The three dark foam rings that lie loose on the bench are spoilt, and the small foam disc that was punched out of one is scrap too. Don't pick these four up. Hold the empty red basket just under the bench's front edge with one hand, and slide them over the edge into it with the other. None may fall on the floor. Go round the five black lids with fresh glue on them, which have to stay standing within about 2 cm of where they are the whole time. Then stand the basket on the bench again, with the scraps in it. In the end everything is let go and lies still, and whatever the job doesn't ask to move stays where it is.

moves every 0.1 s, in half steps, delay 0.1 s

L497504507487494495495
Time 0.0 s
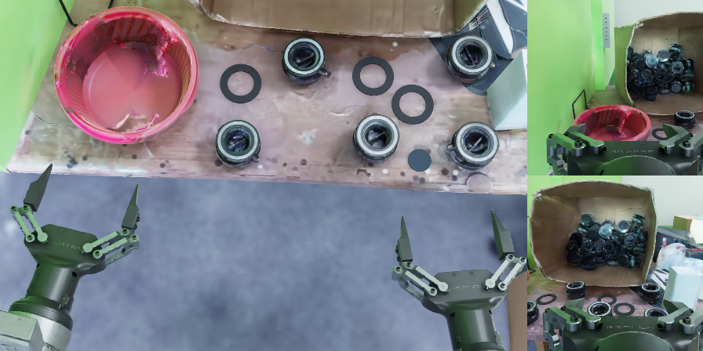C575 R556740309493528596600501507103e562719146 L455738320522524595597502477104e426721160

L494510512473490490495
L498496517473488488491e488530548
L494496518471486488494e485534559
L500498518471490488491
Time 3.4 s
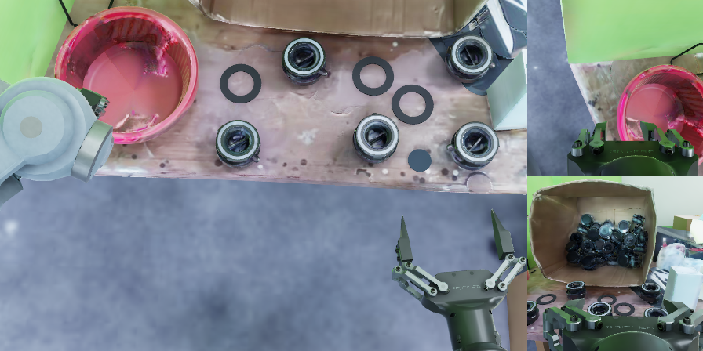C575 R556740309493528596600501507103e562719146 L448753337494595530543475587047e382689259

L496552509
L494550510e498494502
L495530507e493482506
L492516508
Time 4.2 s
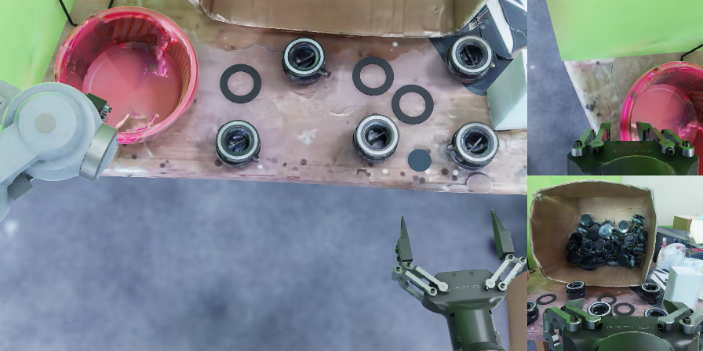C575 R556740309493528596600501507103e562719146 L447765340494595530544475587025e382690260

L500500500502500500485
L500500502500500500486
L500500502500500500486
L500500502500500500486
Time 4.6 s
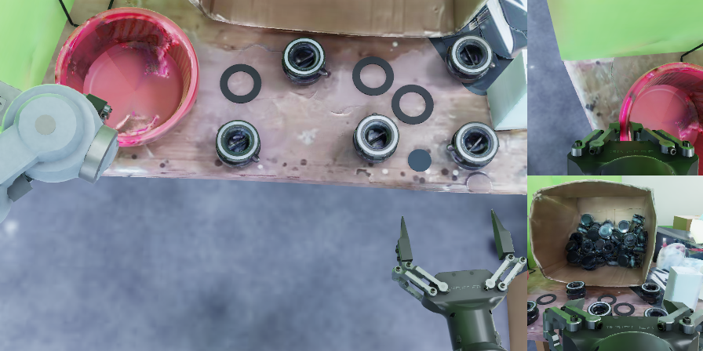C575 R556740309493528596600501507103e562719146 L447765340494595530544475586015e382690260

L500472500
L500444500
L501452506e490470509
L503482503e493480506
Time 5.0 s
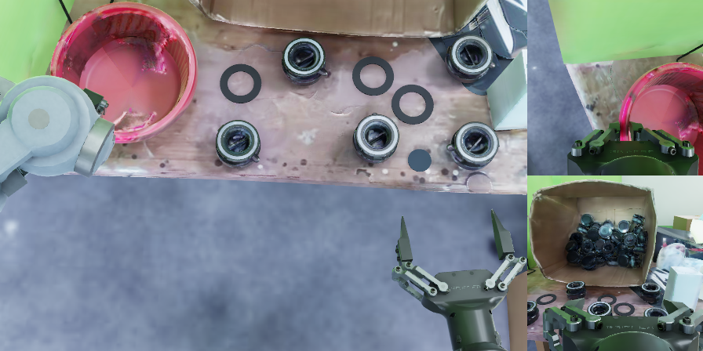C575 R556740309493528596600501507103e562719146 L447759340494595530544475587015e382688260

hold
hold
hold
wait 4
R501510512485502499488 L497500476500506500490
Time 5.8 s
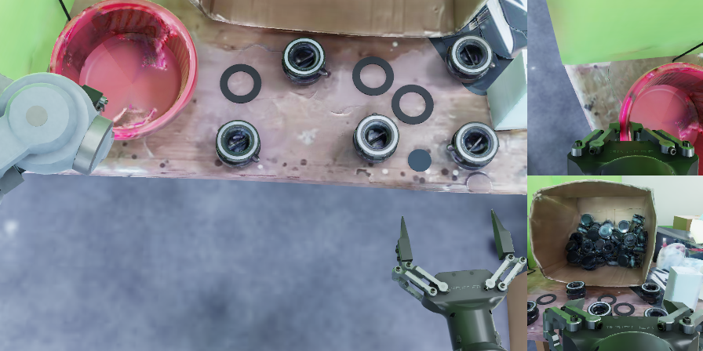C575 R556740309493528596600501507103e562720147 L447758340494595530544475586015e380685260

R500522525469504499488 L493500450500510500490
R496508536467504499480e547546581 L495504431500514500490
R494506536469502499486e658514607 L502502430500518498490
R496510536469500497479 L506502427498524498490
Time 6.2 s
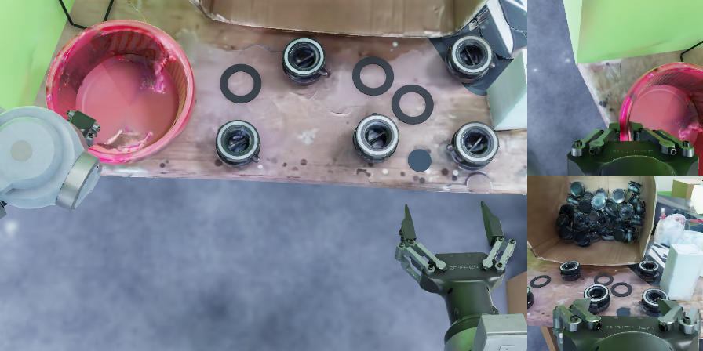C575 R557746313496548587600503503086e570724159 L446758331496595531550475583015e375683254

R497518531466500493485 L511500430500526500490
R499526531460502495479e691416696 L517500430500530500490
R506528534457502493486e640414698 L520502428500534500490
R512526536457504491479e594418688 L521502430500534500490
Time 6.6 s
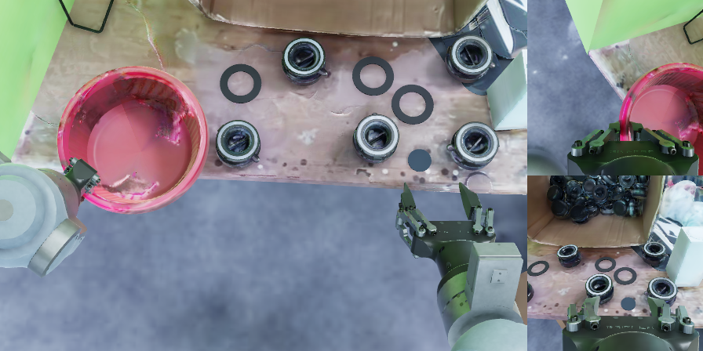C575 R554750319496567574600505501062e607716189 L448758317502595531565475572015e369679246

R515520540461504490485e554428666 L523502429498534500490
R514514544468504493479 L528506432498534500490
R509518539466504495486 L530508434500532500490
R507520537467504497479e505430622 L535518439500526500490
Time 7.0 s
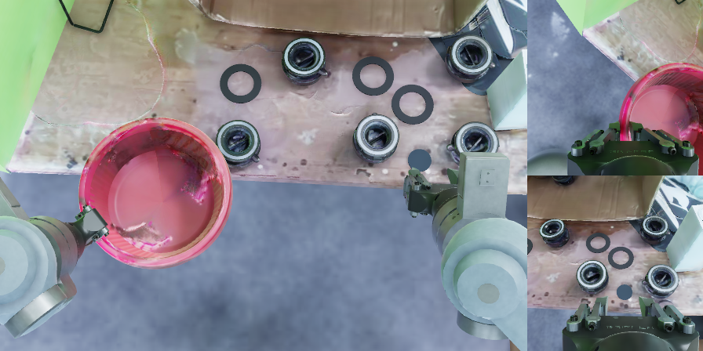C575 R555755324500586551600501498038e618702220 L452759304510595530580475554015e366675240

R508522537466504495486e500420617 L541524446500522500490
R515532538481504496490 L549534456498512498490
R511540539495502497500 L552538466
R507556521e493492522 L552544476
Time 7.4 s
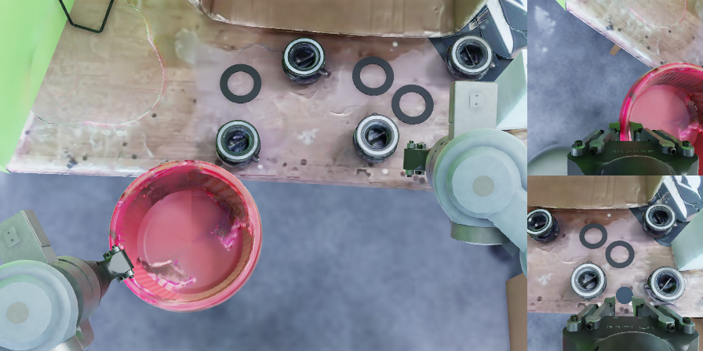C575 R556761332502594535600499496021e617692239 L461764295513595529586474545015e367679241

R500556516e495486522 L549546483
R507540513 L550548486
R503530505 L548548487
R500518500e505476513 L550546486
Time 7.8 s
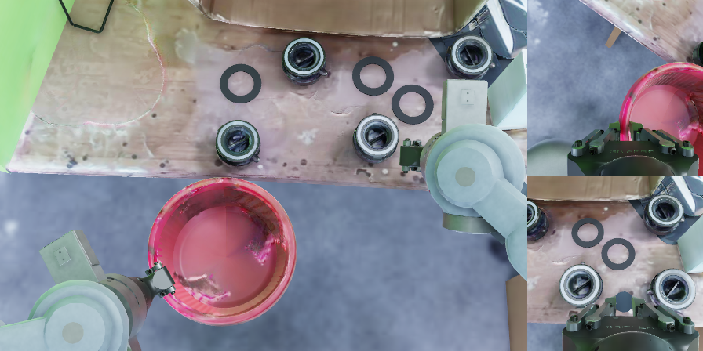C575 R556770335503594534600499496021e616691242 L472772292514595529586474544015e375689248

R500510498e508464517 L551546488
R507498503 L553542490
R504498501 L552542492
Re507472511 L556538493
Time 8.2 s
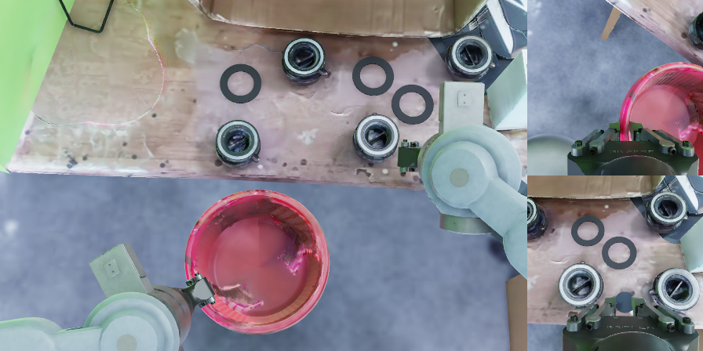C575 R556771335503594534600499496021e617687244 L483780290514595528586474544015e384699253

Re507466515 L556536493
R505496503 L556534495
L556536495
L556536495
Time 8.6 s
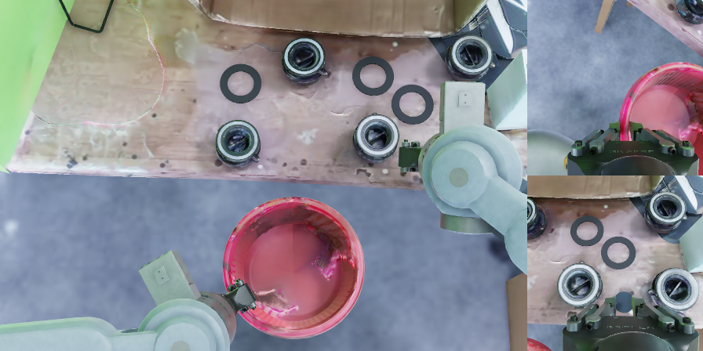C575 R556771335503594534600499496021e618683246 L496787289514595528586474544015e395708258

Re504464518 L556534495
Re504458519 L558530503
R505498503 L559526507
L558518520
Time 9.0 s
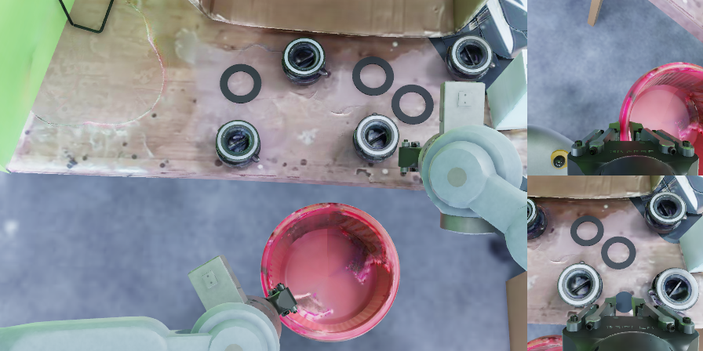C575 R556771335503594534600499496021e618679247 L508792289514595528586474544015e408714261

L556510530
Re501468514 L556504537
Re502464516 L556502537
R504498501 L551502534
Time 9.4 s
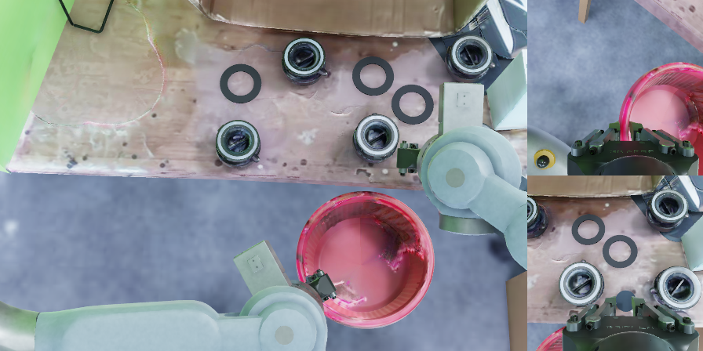C575 R556772334502594534600499496021e618677248 L521794294514595528586474544015e420717265

L544502529
L532504523
L518502514e523488519
Re501472512 L515502511e519486520
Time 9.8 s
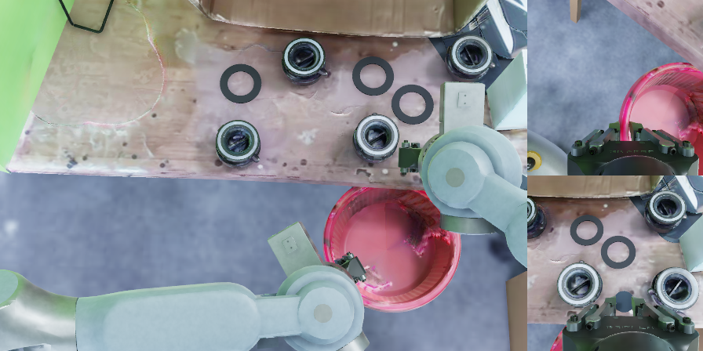C575 R556772334503594534600499496021e619675249 L529794299514595528586474545015e429717268

Re499470515 L518500514
L519500510
L514502509
L514500509
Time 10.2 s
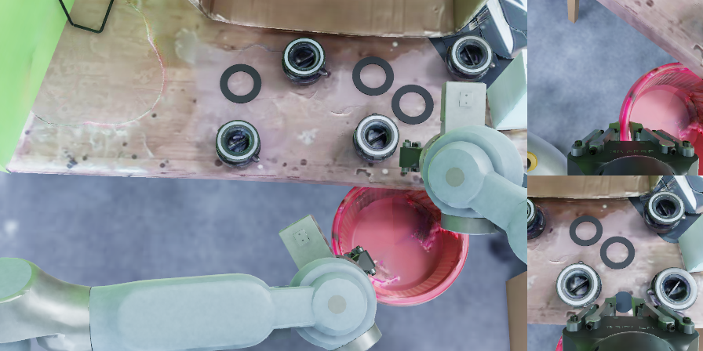C575 R556772334503594534600499495021e619672251 L532794301513595528586475545015e432716271

L514500509e516488517
Re499476513 L514500509e517486519
Re499474513 L512500509
R502498502 L507500505
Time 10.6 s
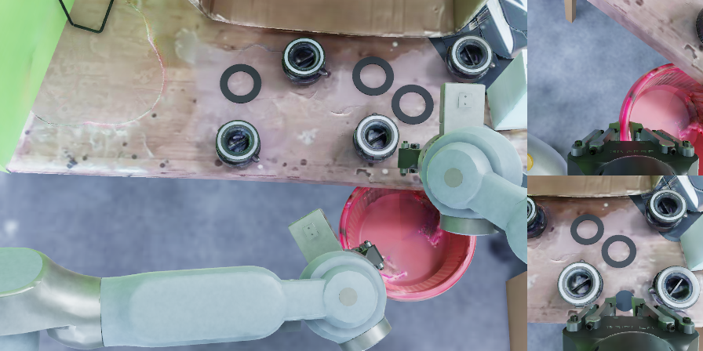C575 R556772334503594534600499495021e618670251 L535794303514595528586475545015e435714273

hold
hold
hold
hold
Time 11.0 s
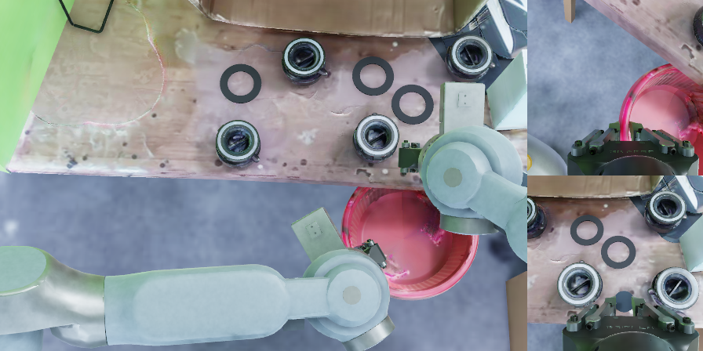C575 R556772334503594534600499496021e618669252 L535794303513595528586475545015e435714273

hold
hold
hold
hold
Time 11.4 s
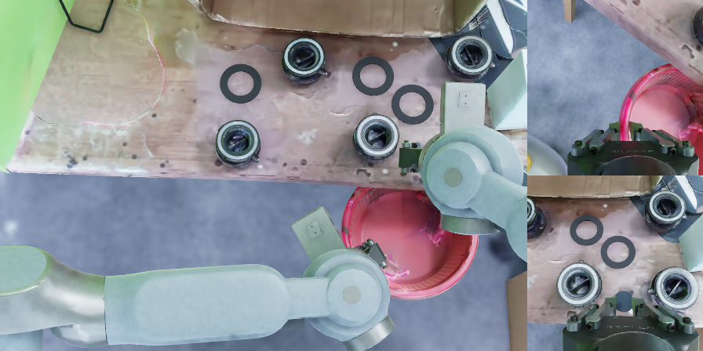C575 R556772334503594534600499495021e618669252 L535794303513595528586475545015e435714273

R501502506
R501506512
R506508515
R505508513
R507508511
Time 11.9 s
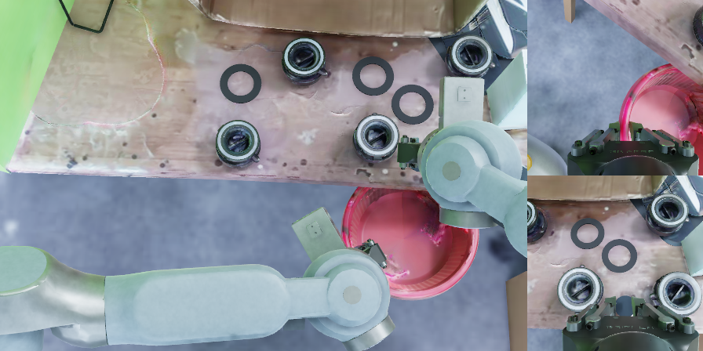C575 R556772336502594534600499496021e617669253 L535794303513595528586475545015e436714273

R505510511e491488514
R507510513e491484516
R507506515
R507508513
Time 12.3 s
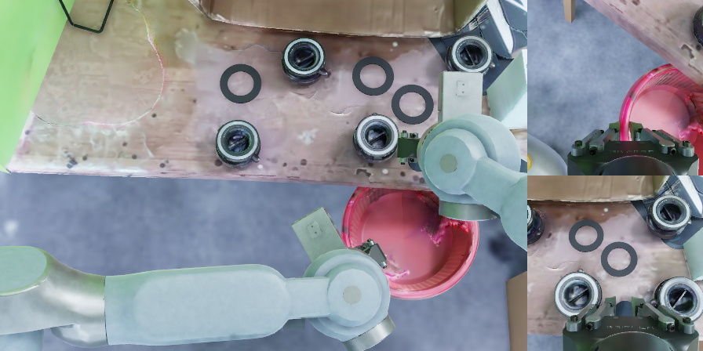C575 R556774339502594534600499496021e616668256 L535794303513595528586475545015e436714273

R504512509
R504514507
R505516503
R504516501e494492510
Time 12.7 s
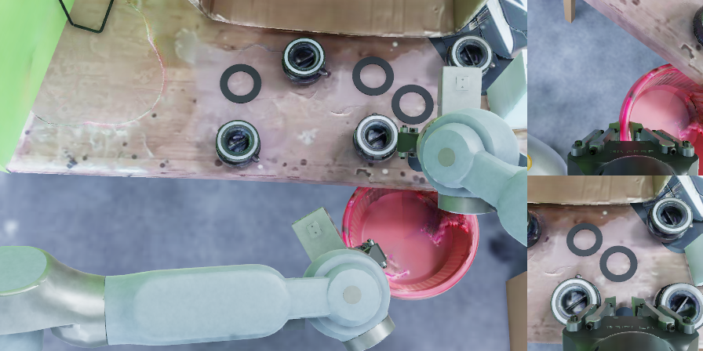C575 R556776341502594534600499496021e615668257 L535794303513595528586475545015e436714273

R504516501e494490510
R505510503
R506510501
R506514499
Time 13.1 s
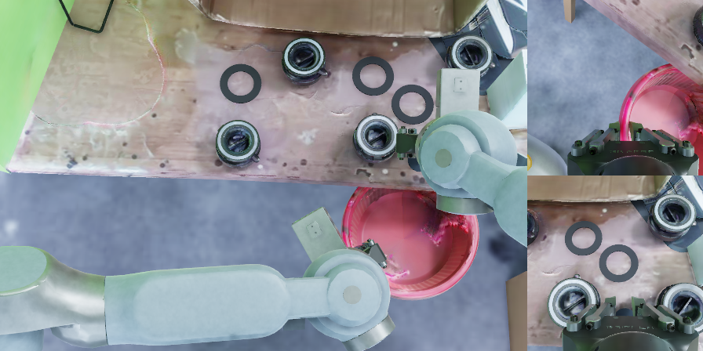C575 R556778341502594534600499496021e614667258 L535794303513595528586475545015e436714273

R505518497
R500500500500500500500
R500500500
hold
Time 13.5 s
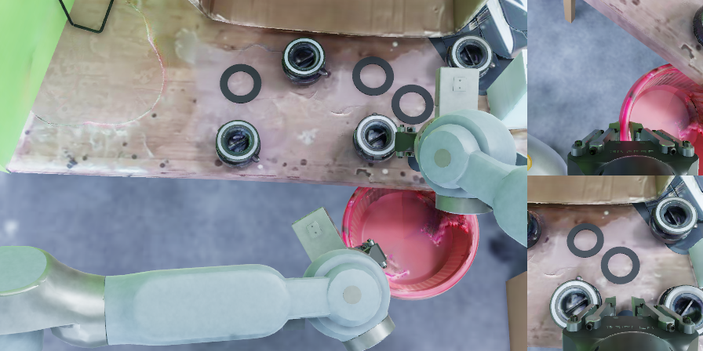C575 R556777341502594535600500496020e614667258 L535794303513595528586475545015e436714273

hold
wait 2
R504502489
R505504478498500498500
R506504464
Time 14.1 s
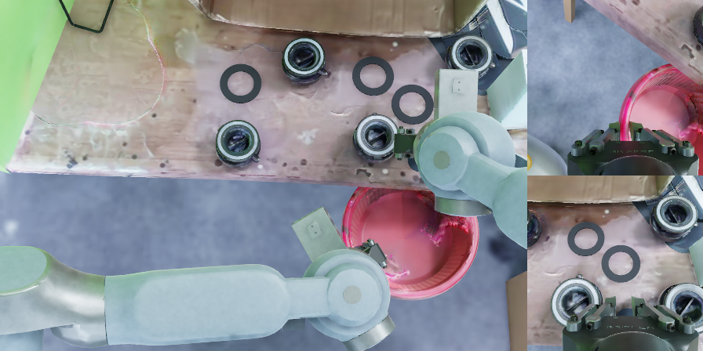C575 R556777340502594535600499496020e614667258 L535794303513595528586475545015e436714273

R501504452
R500504445
R498504445
R498504447
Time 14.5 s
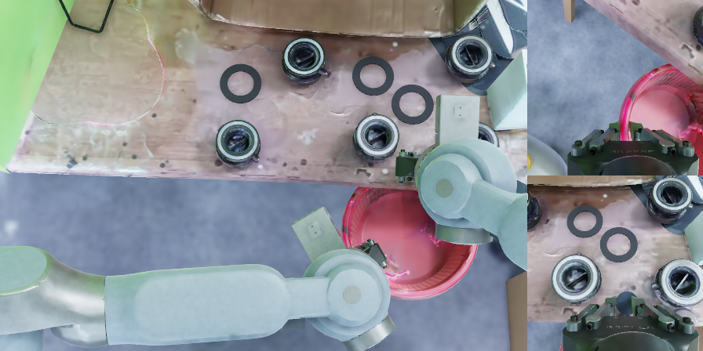C575 R556777332503594534600499495020e617667254 L535794303513595528586475545015e436714273

R498504447
R501486469
R501466494
R501454531502500500491
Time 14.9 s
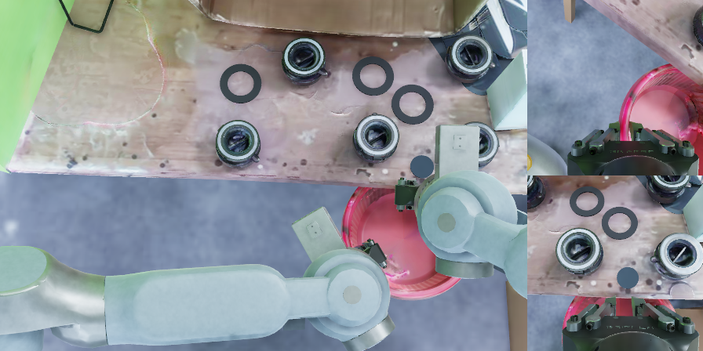C575 R555776324503594533600499496020e620666251 L535794303513595528586475545015e436714273

R501454549502500502491
R502468561500502500491
R503480569502502500495
R504492571502500500495e476506528
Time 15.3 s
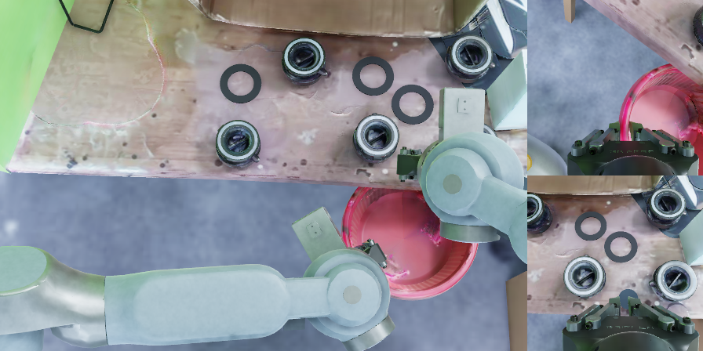C575 R555769333502594533600499496010e618663254 L535794303513595528586475545015e436714273

R508500570
R506502544
R508510535500502500496
R504514536
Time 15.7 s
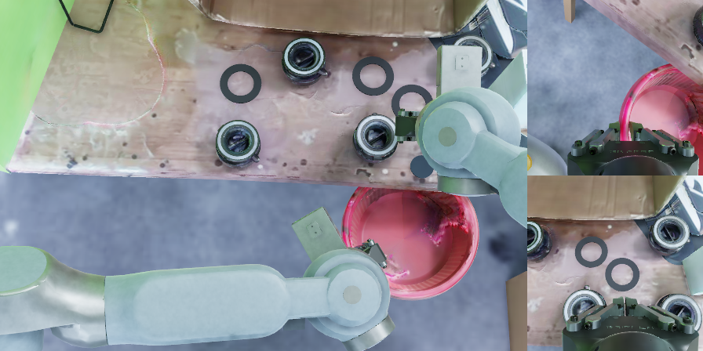C575 R555768344502594534600499496001e614664259 L535794303513595528586475545015e436714273

R505514540
R505508523e484488520
R506510517e486484518
R506512519
